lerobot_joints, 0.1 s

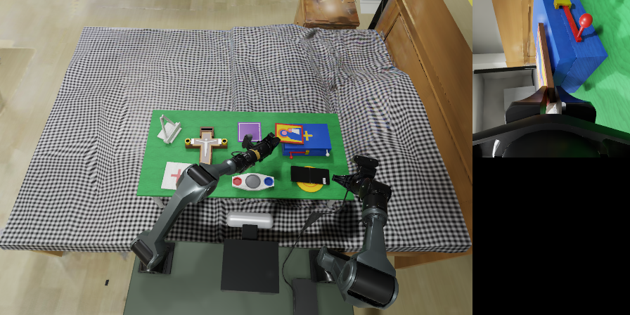R joints -20 67 -41 4 40 -6, 266 -381 459, 50 -14 -85, 27 96 0, 0. L joints -39 146 -92 12 -32 -99, 488 -136 348, 67 -69 -27, -19 19 -96, 11. Camera -138 21 1347, 47 1 -88, 5 -100 2
{"right_j1.pos": -19.8, "right_j2.pos": 66.7, "right_j3.pos": -41.3, "right_j4.pos": 3.6, "right_j5.pos": 40.4, "right_j6.pos": -6.0, "right_grip.pos": 0, "left_j1.pos": -39.1, "left_j2.pos": 145.5, "left_j3.pos": -92.2, "left_j4.pos": 12.4, "left_j5.pos": -31.6, "left_j6.pos": -99.3, "left_grip.pos": 13}

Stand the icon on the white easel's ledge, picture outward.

{"right_j1.pos": -19.8, "right_j2.pos": 66.7, "right_j3.pos": -41.3, "right_j4.pos": 3.6, "right_j5.pos": 40.4, "right_j6.pos": -6.0, "right_grip.pos": 0, "left_j1.pos": -39.1, "left_j2.pos": 143.8, "left_j3.pos": -91.7, "left_j4.pos": 13.1, "left_j5.pos": -29.6, "left_j6.pos": -100.0, "left_grip.pos": 0}
